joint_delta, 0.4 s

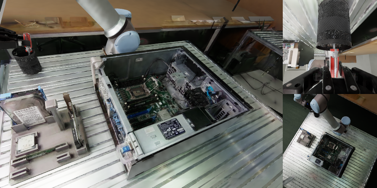R joints -9 -48 75 -45 -101 176, 21 -415 143, -5 96 -29, -100 -5 0, 26. Camera 721 -275 515, -55 39 -73, 43 89 16

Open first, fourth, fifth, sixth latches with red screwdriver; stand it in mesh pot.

R500507509484501499474
